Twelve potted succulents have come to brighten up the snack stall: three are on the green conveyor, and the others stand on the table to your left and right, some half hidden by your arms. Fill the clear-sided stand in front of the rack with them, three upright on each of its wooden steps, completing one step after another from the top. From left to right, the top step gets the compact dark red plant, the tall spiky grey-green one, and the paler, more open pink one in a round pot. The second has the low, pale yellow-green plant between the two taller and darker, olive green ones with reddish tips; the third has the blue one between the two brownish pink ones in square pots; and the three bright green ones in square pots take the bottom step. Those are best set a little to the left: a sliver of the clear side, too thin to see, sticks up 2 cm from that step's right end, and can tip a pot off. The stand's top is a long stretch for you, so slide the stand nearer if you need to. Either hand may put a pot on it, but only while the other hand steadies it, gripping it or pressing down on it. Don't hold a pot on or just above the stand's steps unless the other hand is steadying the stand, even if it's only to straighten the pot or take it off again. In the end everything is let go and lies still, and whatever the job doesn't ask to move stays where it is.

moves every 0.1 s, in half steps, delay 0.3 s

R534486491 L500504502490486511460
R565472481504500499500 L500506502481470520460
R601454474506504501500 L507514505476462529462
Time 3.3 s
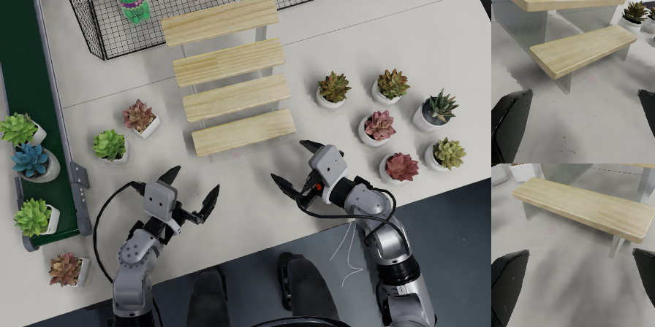C577 R518690299426535558565512575082e568679230 L479689290549528582587480455082e458682209

R613444472508504501500 L511524510473460535481
R625442475510508503500 L518542517483470536492
R629446476512512502500 L522554519493478533500
R634456481512518502500 L514542512501490522500
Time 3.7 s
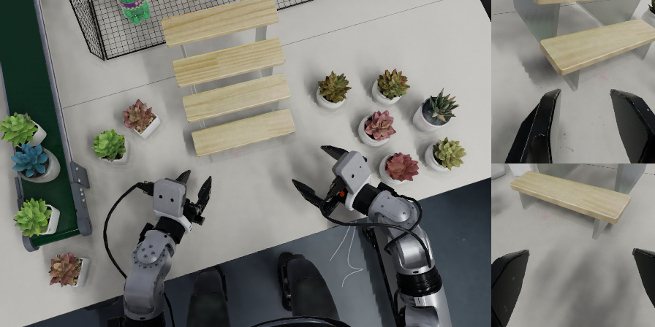C577 R530687295428537559566510575082e573676226 L480690291531541586595486472035e461683211

R640466481512524500500 L511520508503496510500
R638488483510534497500 L504504503
R636506483507542495500
R615520486503542492500
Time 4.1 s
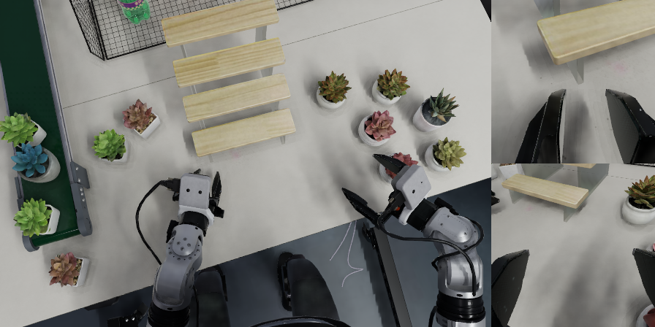C577 R552681290432534565571508570082e580671216 L483697294514549586599500484031e466685214

R599526488501538490500
R560518492501524492500
R535508495501514494500
R517500496501506496500
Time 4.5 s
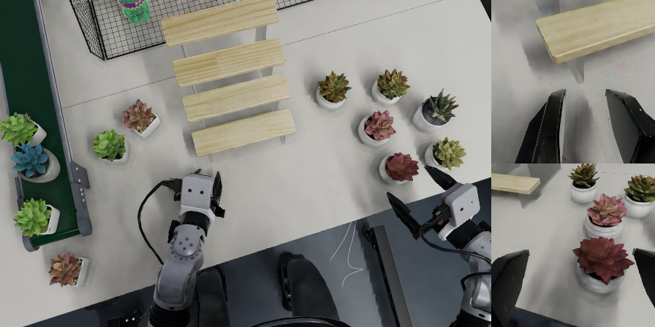C577 R572683287448533579584504554082e580670209 L483698294513549586599501484031e467685214

R513500496
R510498497
R510498497
R508498499
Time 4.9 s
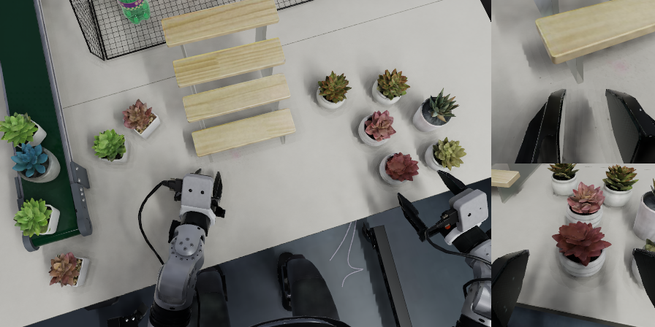C577 R576685286454533582588502548082e579670207 L483698294513549586599501484031e467685214

R506500499
hold
hold
hold
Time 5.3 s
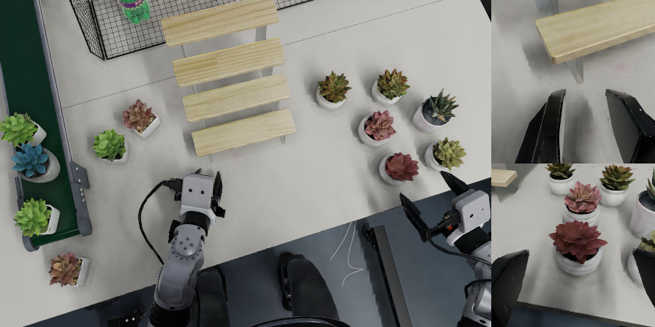C577 R577684286456534583588502547082e579670207 L483698294513548586599502484031e467685214

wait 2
L500508512504490501500
L501516524508480499500
L501522536510476499500
L502524543510478501500
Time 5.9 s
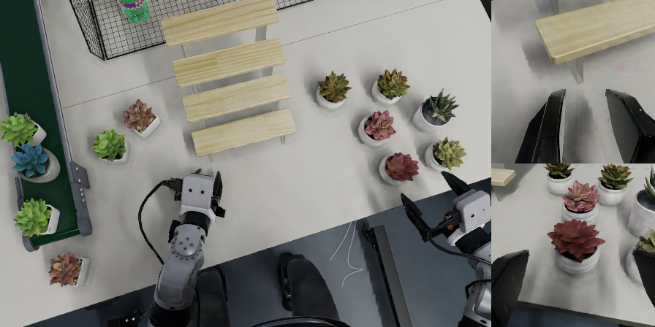C577 R578685286456534583589501546082e579670207 L483698295512548587599502486031e468685215

L500520542508484503500
L499518538506490503500
L499510522502496502470
L501506510500500500470
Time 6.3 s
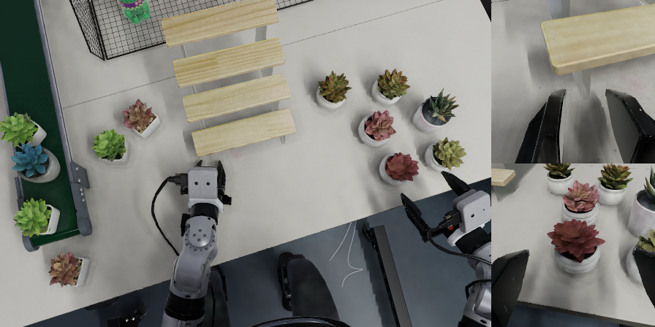C577 R578685286456534583589501546082e579670207 L483701302500543590600502499031e472686217

L500502502500500500483
L506500501500502498490
L506500499500502500490
L506500499500502500490
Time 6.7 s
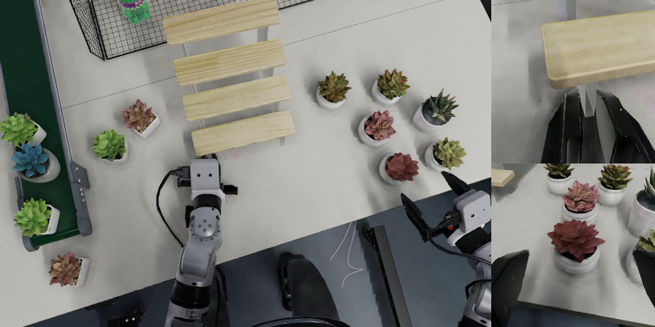C577 R578685286456534583589501546082e579670207 L482703305497542591600503502012e474686219

L504500499
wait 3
L499500482
L495500465500502500490
L490500444500504500490
L487500432
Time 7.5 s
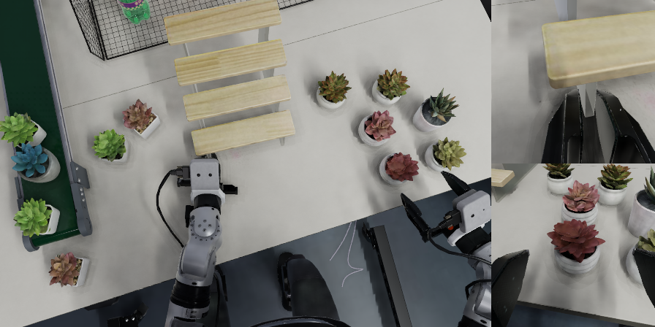C577 R578685286456534583589501546082e579670207 L482703304497542591600503502011e474686218

L488498430500506500492
L487498432500506500493
L488498444500504500493
L488496454500502500494
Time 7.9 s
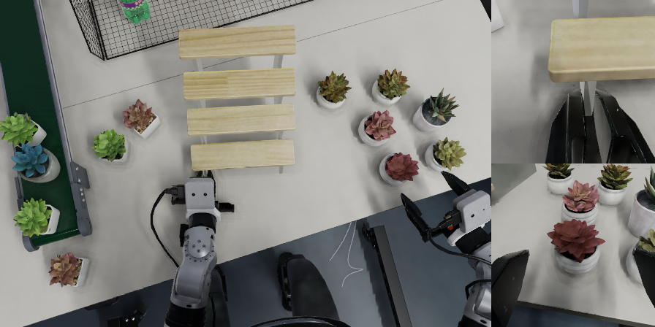C577 R578685286456534583589501546082e579670207 L481703295498541591600503500008e472686209

L491498475
L493498489
L496498497
L496498497
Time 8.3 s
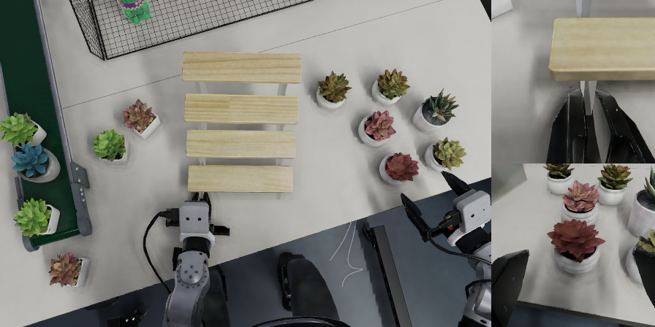C577 R578685286456534583589501546082e579670207 L479703285501542591600502497008e470685200

L496498497
L496500497
L496500499
hold
hold
